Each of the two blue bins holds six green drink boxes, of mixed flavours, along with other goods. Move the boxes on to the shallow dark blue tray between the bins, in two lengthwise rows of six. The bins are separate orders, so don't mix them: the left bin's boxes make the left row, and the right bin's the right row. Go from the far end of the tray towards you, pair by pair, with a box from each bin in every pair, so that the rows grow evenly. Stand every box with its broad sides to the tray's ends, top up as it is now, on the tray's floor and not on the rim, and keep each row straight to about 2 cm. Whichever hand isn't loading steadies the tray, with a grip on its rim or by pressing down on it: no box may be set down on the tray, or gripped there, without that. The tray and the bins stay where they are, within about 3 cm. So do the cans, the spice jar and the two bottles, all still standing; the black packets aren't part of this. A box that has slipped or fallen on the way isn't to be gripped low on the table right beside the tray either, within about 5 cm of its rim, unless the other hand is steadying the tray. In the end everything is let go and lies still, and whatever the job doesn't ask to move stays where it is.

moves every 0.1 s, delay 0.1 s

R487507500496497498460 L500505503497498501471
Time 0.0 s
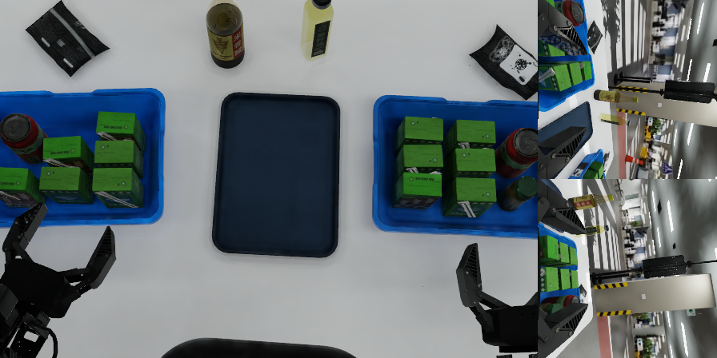C574 R583732303497495600599511504100e556701165 L439736313536517592593492465100e431704173

R474514499492495497460 L500511505493496502471
R457522498488491495460 L502513509491495503476e481498503
R445528498485489493460e533485488 L502516511489493504488e475499507
R440530498483488493460e542486492 L505518510487494504500
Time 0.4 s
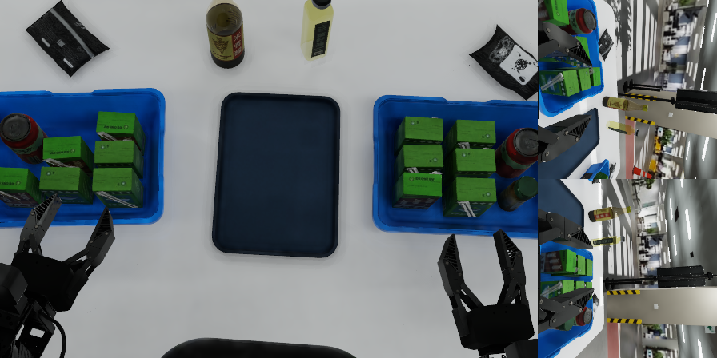C574 R568742303488513598599505512054e560699163 L437744316526532591596492475072e428705175

R434531496482485493460 L505516512488494503500
R437531498483486493460 L503513515489494504500e487511523
R441532500483487492473e527510520 L503514516489493504500e484512528
R446536504484487492487e528519533 L504512516489494504500
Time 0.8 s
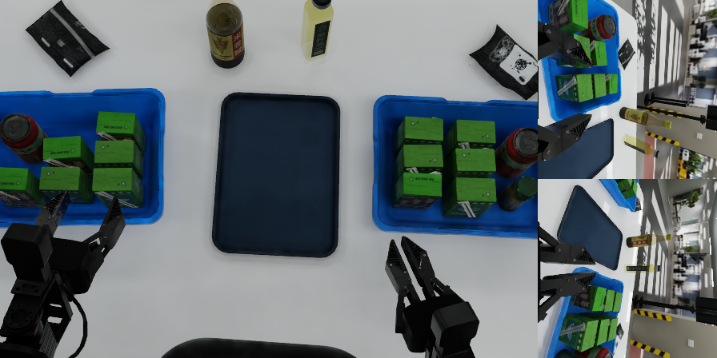C574 R543758301473542586595499530000e571699166 L437752321514551585599494487072e424709183

R448541506484486493500 L504511516488494503500
R456546509484487493500 L503508519489493504500
R463548512484488493500 L503506520489493504500e508517546
R475537511488491495500 L504505516491495502500e503511539
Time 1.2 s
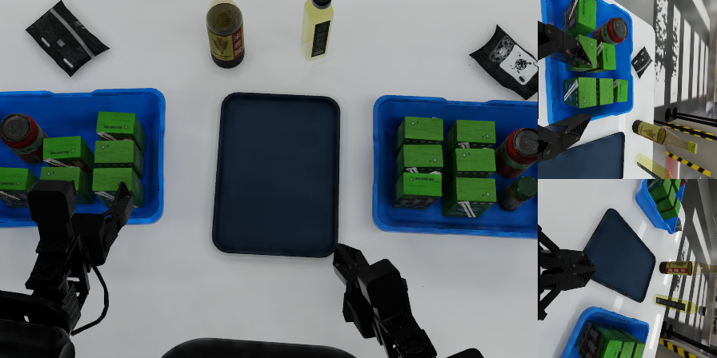C574 R525779302464566566588499548000e576708182 L438758326502567574600498499072e426716197

R483524510493494497500e503513535 L501502513494497502500
R492512505497497498500e504505519 L501502506497498501500
R498503503 L502499503
hold
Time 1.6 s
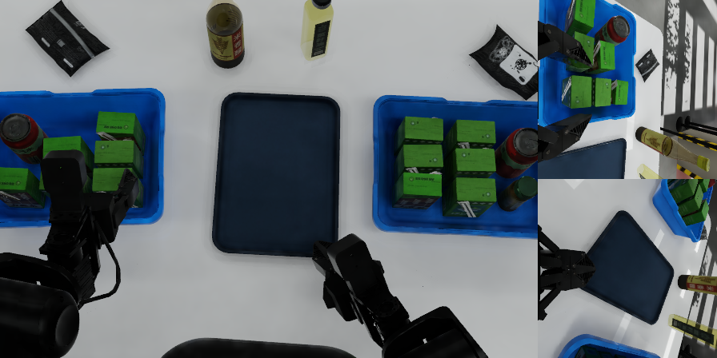C574 R521785304463571560585500553000e576713193 L438759330499571571600500502072e428719207

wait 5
R499505506 L501510503
R497511513 L502519505500501500500
R496513513 L502523503
R495514509 L500522502e484496500
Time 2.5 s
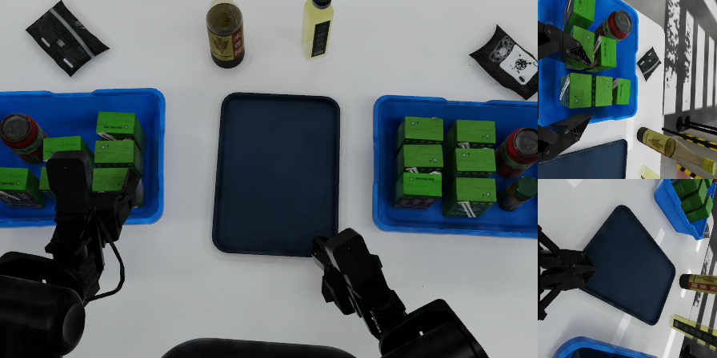C574 R521789308463571560585500553000e575714196 L439764332499570571600500501072e427718207

R497513503 L501522500e483496500
R499509499e505500505 L499522498
R500508498e507499503 L504519497
R501508498 L505516498
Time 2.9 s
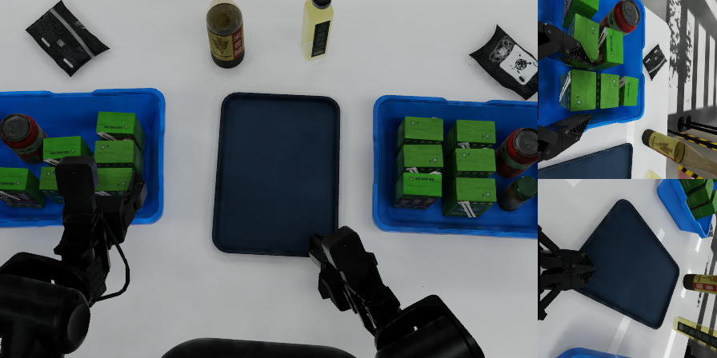C574 R520792309463570561585500553000e575715198 L439772332499570571600500501072e423717207

R501507496 L504509499
R502506495 L502504499e494498501
R502506494 Le494498501
R502506494
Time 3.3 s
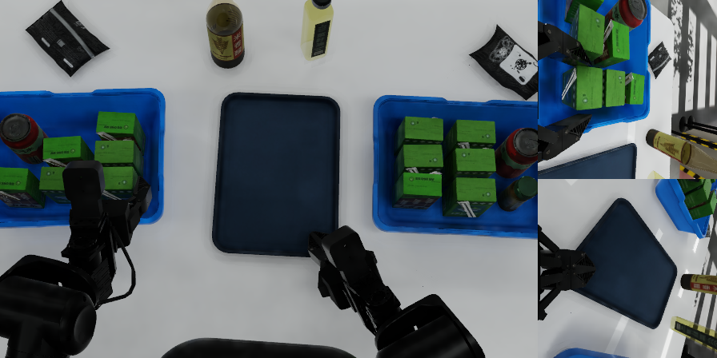C574 R520792310462569561585500553000e576715199 L440775331499571571600500501072e423717207

R502506494
R502506494
R502506494
R502506494
R502506494 L500499500500501500474
R502506494 L500499500500501500474
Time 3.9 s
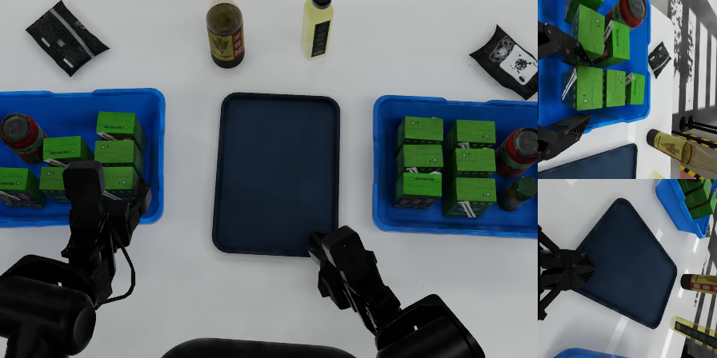C574 R520792310462569561585500553000e576715199 L440775331499571571600501501067e422717207

R502506494 L501499500500500500479
R502506494 L501500500500500500487
R502506494 L501486499500500500488e491497501
R502506494 L501472498500501500488e489497502
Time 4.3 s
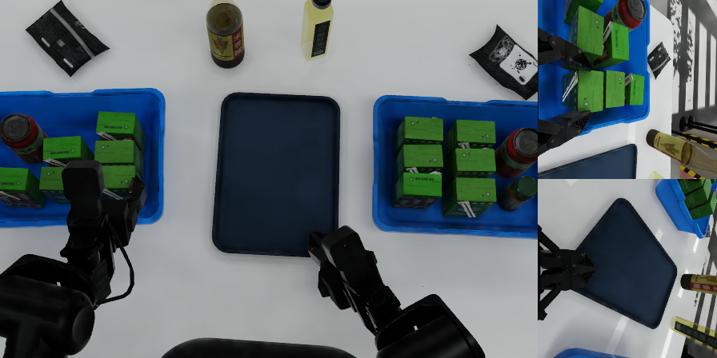C574 R520792310462569561585500553000e576715199 L441774330500572570600500501058e421717208

R502506494 L498449502
R502506494 L496435503
R502506494 L502427510503500500490
R502506494 L507429513503500500490
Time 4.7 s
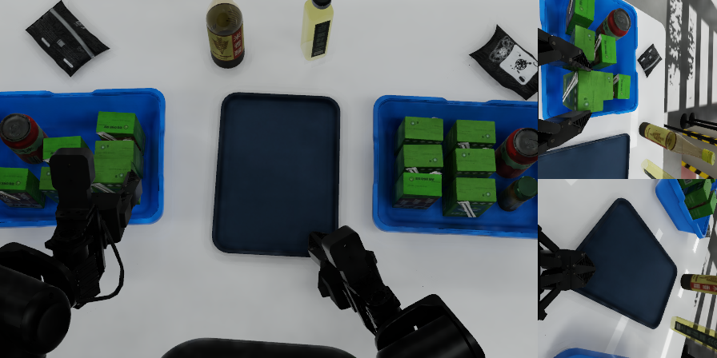C574 R520792310462569561585500553000e576715199 L442752329501573568600500498057e423718213

R502506494 L527452526504500500490e526506545
R502506494 L544475538504500500490e524501546
R502506494 L556495538
R502506494 L558498538
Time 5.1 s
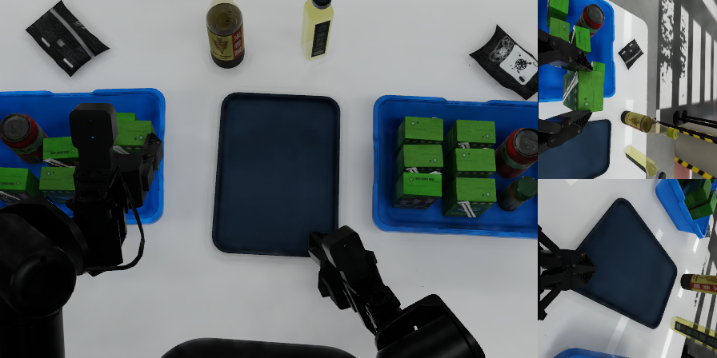C574 R520792310462569561585500553000e576715199 L457740342501571571600501498057e435719230

R502506494 L558499538500501499490
R502506494 L558499538e517488542
R502506494 L554508537501502500490e508487538
R502506494 L549521534
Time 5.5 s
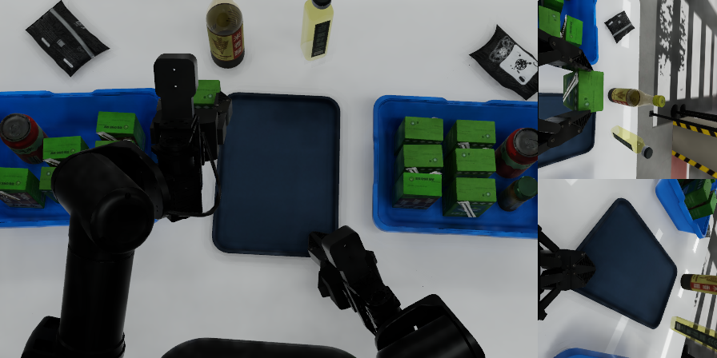C574 R520792310462569561585500553000e576715199 L481742358503570571600499497057e444716244

R502506494 L539540523
R502506494 L532552516
R502506494 L516555509499501502490e493494513
R502506494 L511546507e492493515
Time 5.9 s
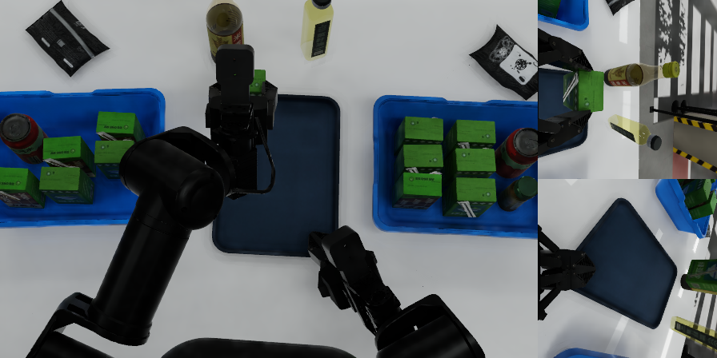C574 R520792310462569561585500553000e576715199 L496761365505571570600498495057e447713251

R502506494 L499533511
R502506494 L500526510
R502506494 L499516508
R502506494 L499510504e493495510
